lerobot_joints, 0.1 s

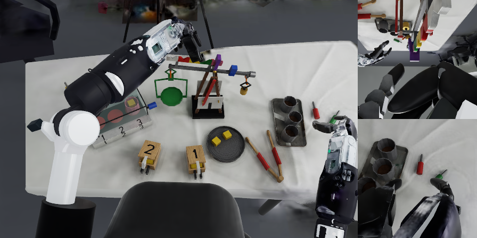R joints -19 -25 -18 -83 47 52 35, 447 -433 76, 69 1 -73, 16 -98 14, 50, tips 20 -13 149, 13 58 148, 0 30 93, -13 21 91, -33 33 93. L joints -118 20 -118 -41 87 39 -26, 526 -46 290, 17 -73 -66, 98 19 4, 37, tips 19 8 148, 29 65 138, 28 31 78, 40 30 74, 52 32 72. Camera 2 2 895, 48 1 -88, 1 -100 0
{"right_j1.pos": -18.9, "right_j2.pos": -25.0, "right_j3.pos": -17.7, "right_j4.pos": -83.5, "right_j5.pos": 47.3, "right_j6.pos": 51.7, "right_j7.pos": 35.4, "right_grip.pos": 52, "right_thumb_x.pos": 19.6, "right_thumb_y.pos": -12.8, "right_thumb_z.pos": 149.1, "right_index_x.pos": 13.3, "right_index_y.pos": 58.4, "right_index_z.pos": 148.0, "right_middle_x.pos": -0.2, "right_middle_y.pos": 29.9, "right_middle_z.pos": 92.9, "right_ring_x.pos": -13.2, "right_ring_y.pos": 20.6, "right_ring_z.pos": 91.1, "right_little_x.pos": -33.4, "right_little_y.pos": 32.8, "right_little_z.pos": 92.6, "left_j1.pos": -118.2, "left_j2.pos": 19.9, "left_j3.pos": -118.5, "left_j4.pos": -41.4, "left_j5.pos": 87.2, "left_j6.pos": 38.6, "left_j7.pos": -26.2, "left_grip.pos": 39, "left_thumb_x.pos": 18.6, "left_thumb_y.pos": 7.9, "left_thumb_z.pos": 148.1, "left_index_x.pos": 29.1, "left_index_y.pos": 65.4, "left_index_z.pos": 137.7, "left_middle_x.pos": 28.1, "left_middle_y.pos": 31.4, "left_middle_z.pos": 78.4, "left_ring_x.pos": 39.7, "left_ring_y.pos": 30.2, "left_ring_z.pos": 74.2, "left_little_x.pos": 51.6, "left_little_y.pos": 31.5, "left_little_z.pos": 72.3}

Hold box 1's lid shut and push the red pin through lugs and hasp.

{"right_j1.pos": -28.8, "right_j2.pos": -22.9, "right_j3.pos": -25.8, "right_j4.pos": -65.9, "right_j5.pos": 41.9, "right_j6.pos": 49.9, "right_j7.pos": 34.5, "right_grip.pos": 48, "right_thumb_x.pos": 19.6, "right_thumb_y.pos": -12.8, "right_thumb_z.pos": 149.1, "right_index_x.pos": 13.3, "right_index_y.pos": 59.2, "right_index_z.pos": 148.1, "right_middle_x.pos": -0.2, "right_middle_y.pos": 29.9, "right_middle_z.pos": 92.9, "right_ring_x.pos": -13.2, "right_ring_y.pos": 20.6, "right_ring_z.pos": 91.1, "right_little_x.pos": -33.4, "right_little_y.pos": 32.8, "right_little_z.pos": 92.6, "left_j1.pos": -118.2, "left_j2.pos": 19.9, "left_j3.pos": -118.5, "left_j4.pos": -41.4, "left_j5.pos": 87.2, "left_j6.pos": 38.6, "left_j7.pos": -26.2, "left_grip.pos": 47, "left_thumb_x.pos": 18.6, "left_thumb_y.pos": 8.3, "left_thumb_z.pos": 148.1, "left_index_x.pos": 29.1, "left_index_y.pos": 64.7, "left_index_z.pos": 137.7, "left_middle_x.pos": 28.1, "left_middle_y.pos": 31.4, "left_middle_z.pos": 78.3, "left_ring_x.pos": 39.7, "left_ring_y.pos": 30.1, "left_ring_z.pos": 74.3, "left_little_x.pos": 51.5, "left_little_y.pos": 31.5, "left_little_z.pos": 72.3}
